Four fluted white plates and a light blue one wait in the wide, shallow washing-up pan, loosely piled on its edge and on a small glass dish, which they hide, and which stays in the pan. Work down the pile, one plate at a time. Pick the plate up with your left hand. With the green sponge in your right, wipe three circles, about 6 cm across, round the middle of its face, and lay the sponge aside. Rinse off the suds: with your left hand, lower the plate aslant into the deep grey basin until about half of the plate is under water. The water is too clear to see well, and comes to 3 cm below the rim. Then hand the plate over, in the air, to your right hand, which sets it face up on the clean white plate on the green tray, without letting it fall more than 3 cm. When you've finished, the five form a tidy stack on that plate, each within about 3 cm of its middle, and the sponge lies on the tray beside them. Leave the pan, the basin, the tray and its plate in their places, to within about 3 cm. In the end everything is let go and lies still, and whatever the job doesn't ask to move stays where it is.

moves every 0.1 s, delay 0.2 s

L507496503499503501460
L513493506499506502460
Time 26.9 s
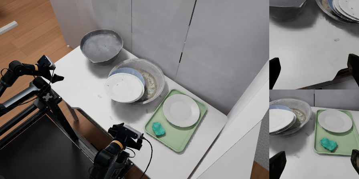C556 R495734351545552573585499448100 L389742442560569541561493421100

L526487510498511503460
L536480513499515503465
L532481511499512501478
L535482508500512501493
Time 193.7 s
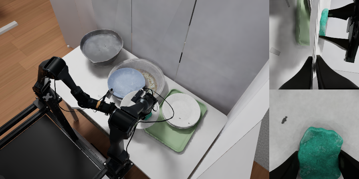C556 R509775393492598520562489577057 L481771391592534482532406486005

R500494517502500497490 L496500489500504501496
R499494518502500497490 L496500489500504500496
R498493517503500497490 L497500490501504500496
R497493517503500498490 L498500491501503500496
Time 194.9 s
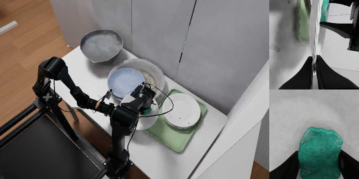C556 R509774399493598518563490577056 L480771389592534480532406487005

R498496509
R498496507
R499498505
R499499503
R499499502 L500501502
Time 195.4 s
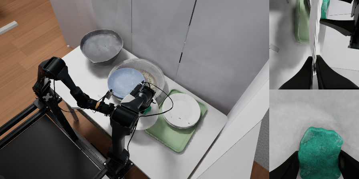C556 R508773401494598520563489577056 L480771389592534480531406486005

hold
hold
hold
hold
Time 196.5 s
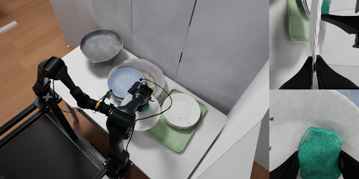C556 R505765401494597523563485576056 L481767387593529477525405484005

R538496464492511499490 L494509523496493508496
R540497466493511499490 L493505527496492508496
R527497474495507499490 L494505522497494506496
R526501474494506499490 L493502527496492506496
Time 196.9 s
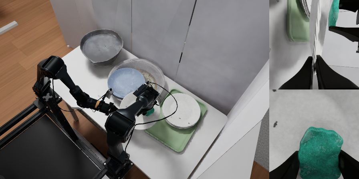C556 R514763392496598519571490570056 L481766389593530478527405486005

R530504472493507500490 L491499534494490507496
R536506468493509500490 L489496541493489508496
R528504473494507500490 L491500534494490507496
R527506473494506500490 L490500534494490507496
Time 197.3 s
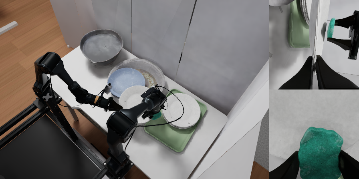C556 R523764386498599516577491563056 L480763396594531483530405491005

R530508472493507500490 L488498537493489508496
R535511468493509500490 L486496542492488508496
R526508474494507500490 L489500534493490507496
R525511475494507500490 L488500534493490507496
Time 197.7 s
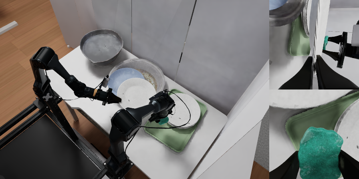C556 R533767380500599512583493556056 L478758407594533490533406499005

R527514474494507500490 L486499536493489508496
R532518472494509500490 L484497541492488508496
R525513477495507500490 L487501532493490507496
R524516479496507500490 L486501532493490507496
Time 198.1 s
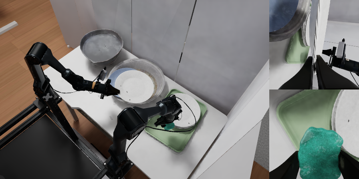C556 R541771374499600507587497549056 L475753417593535498535407508005

R524520479496507499490 L485500535492489507496
R527526476495508499490 L483497541491487507496
R520518480496506499490 L486501531492490506496
R515517484497505500490 L485501530492490506496
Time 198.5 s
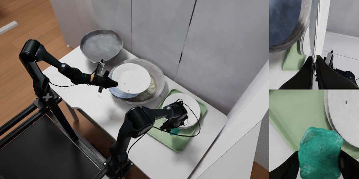C556 R548779369500600504591499542056 L473748428592538505537408517005

R511517486497504500490 L484499533492489506496
R511521486497503500490 L482496539491487506496
R508515487497503499490 L487499529492490505496
R505514489 L487497529492490505496
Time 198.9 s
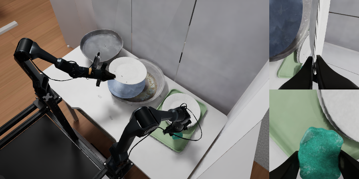C556 R553786366500600502592500538056 L469745439590541513537411526005

R502514490 L486495532491489505496
R499518489 L483492537490487505496
R497513489 L487496528491490504496
R497512489 L486496527491490504496
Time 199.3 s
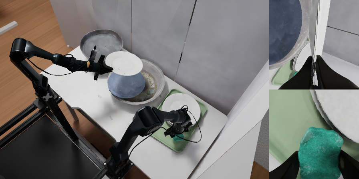C556 R555791366502600501593498537056 L465741449587544520536413535005

R498512489 L484496530491489504496
R498513490 L481493536491488505496
R498510490 L486496526492490504496
R497505489 L485497526491490504496
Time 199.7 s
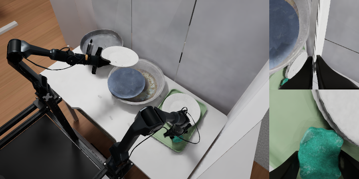C556 R555796366502600501593498537056 L461737460584547527533417544005

R497501489 L483497529490488504496
R497500489 L479495535489486504496
R497500489 L484498526491490504496
R497500490 L484500526491490504496
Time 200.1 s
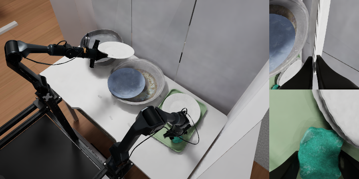C556 R555798366502600501593498536056 L456733470579551534529420553005

R498499491 L482501530489489505496
R499498494 L480502533488487505496
R499498496 L479506535486486505496
R499498498 L478511535485486506496
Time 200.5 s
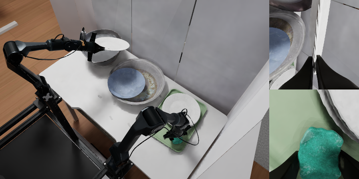C556 R555798364502600500593499536056 L451730480573555540524424561005

R499498499 L480514531485487506496
L482515527485488505496
L485515524486489505496
L487515520487491505496
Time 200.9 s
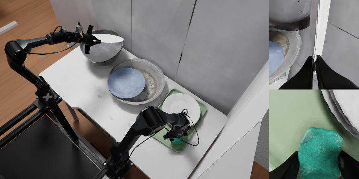C556 R555798364501600499593499536056 L445729492565562544517431570005

L488515517488492504496
L490514512490494503496
L491514509490495503496
L493513507491495503496
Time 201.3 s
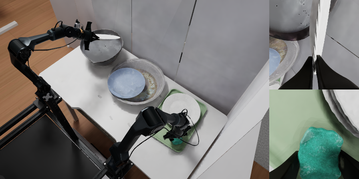C556 R555798363501600499593499536056 L441730500559567545513438577005

L494513506491495502496
L494513505491495502496
L493513506492496502496
L493513505492496502496
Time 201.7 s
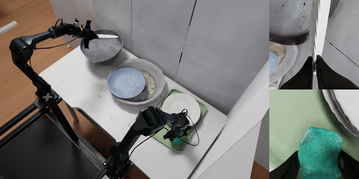C556 R555798363501600499593499536056 L440731503556570544510441580005

L494512503492497502496
L496511500493498502496
L498511498494498502496
R500500500501500500514 L498511497494498501496
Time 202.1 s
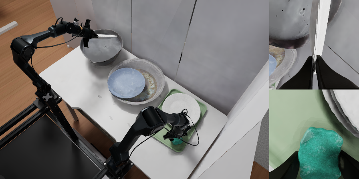C556 R555798363501600499593499536056 L438731505555571544509442581005

R500500500501500500512 L498511498494498501496
R500500500500500500508 L498511498494499502496
L498509498495499502496
L499506498497499501496
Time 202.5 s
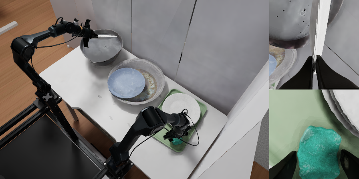C556 R555798363501600499593499536067 L438732505554572543508444582005

L499502499
hold
hold
hold
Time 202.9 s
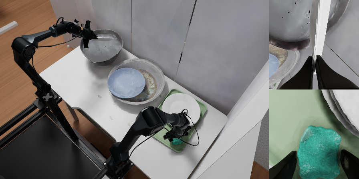C556 R555798363501600499593499536067 L438734505553574541508447584005

hold
R500495500 L500512501
R499489500 L500524502
R499483500 L500536504
R500479501 L500543505
R502483501 L500532504
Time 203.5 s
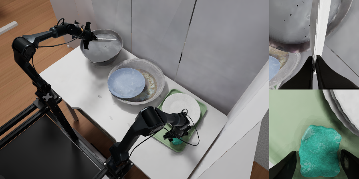C556 R554795363501600499593500536067 L437740505552575541509447585005

R502480501 L501526503
R502477501 L501524503
R501471502501499499473 L501524503
R500469504502499499473 L500525502
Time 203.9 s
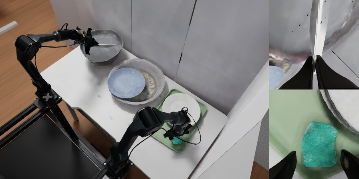C556 R554790363501600499593500536067 L437750505552575541509448585005

R496470511505498496485 L500516502
R493471518507496494500 L500508502
R490476525510494492500 L499502502
R488482527511494492500 L499501502
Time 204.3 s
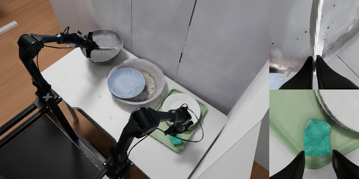C556 R554781364504600502593496536041 L438756505553575540509448585005

R488486529512494491500 L499492501
R489487529512494490500 L499483501
R490487529512494489500 L500469500
R490488528512494489500 L500457498
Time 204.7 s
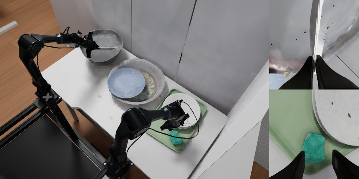C556 R550775372511599513590484541041 L438756505553575541508448585005

R494491521509496492500 L500464498
R495491520508496492500 L499463497
R494490521509496492500 L500461496
R494491519508497493500 L500464495
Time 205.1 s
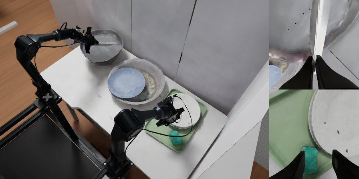C556 R546771380520595524585471544041 L437746506553574542507447585005

R492490521509496492500 L508464491502504499496
R491489524510496491500 L515466486503508498496
R490488526511495490500 L525470481505513497496
R490487526511496489500 L531473477507516496496
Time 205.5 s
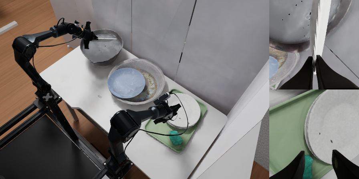C556 R544769386525591533581462544041 L439735505553574541508447584005

R493489520509497491500 L529479479506515495496
R493489520509497492500 L532484478506515495496
R493488521509497492500 L535487478507516494496
R493489519508497492500 L533489481507514494496
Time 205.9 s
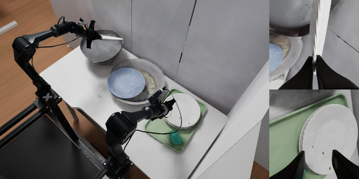C556 R540766394532584544574449544041 L448729498563570535520442579005

R493488518508497492500 L535494481506514495496
R493487518509497492500 L537498479506515495496
R493487518509497492500 L538500479506515496496
R492487518509498491500 L539501478506515495496
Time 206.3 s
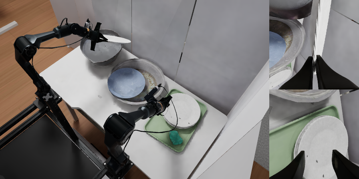C556 R537764399536578551569441543041 L457728492570565529529437572005

R492487518508498491500 L539502477505515495496
R492487518508498491500 L539502476505515495496
R492486518508498491500 L540503475506515495496
R491486518509498492500 L539503474506515495496
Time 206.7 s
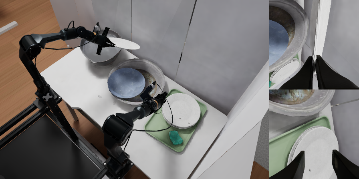C556 R533761405539571558561432541041 L469731484576562518539433564005

R491485518509499492500 L539504474506515495496
R495488513507500494500 L528500482504510496496
R495488512506499493500 L527501482504510496496
R493488513507499493500 L530502479504511496496
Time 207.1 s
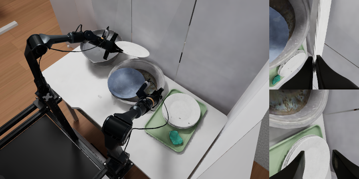C556 R529757411543563565555425537041 L480735476581559508546429554005

R490486516508498492500 L535504474505513495496
R494489512506499494500 L526502479504510496496
R495490510505500495500 L526502479504510496496
R494492510505500495500 L529503477504511495496
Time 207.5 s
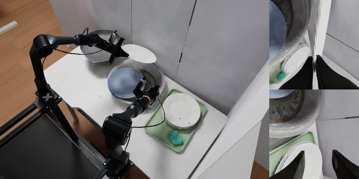C556 R526754415545556570548419534041 L489738469583556500550426545005

R493492512505500494500 L534505473505513494496
R496494509504500496500 L525502478504510495496
R497496507503500496500 L525502476504511495496
R498497506503500497500 L527503474504512494496
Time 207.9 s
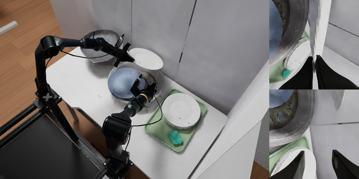C556 R524751419547549573543415530041 L498742463584554493552423536005

R496497507503500496500 L532505469504514493496
R498498505502501497500 L523503473503512495496
R500500503 L521502474503511495496
R502501501 L521501473502512494496
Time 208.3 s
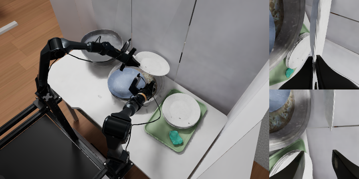C556 R522749421547546575540413528041 L506746457585550487552419527005

R502502501 L521500473502512494496
R502502501 L519500473502511494496
R502502501 L514498477501509495496
L512496479501508495496
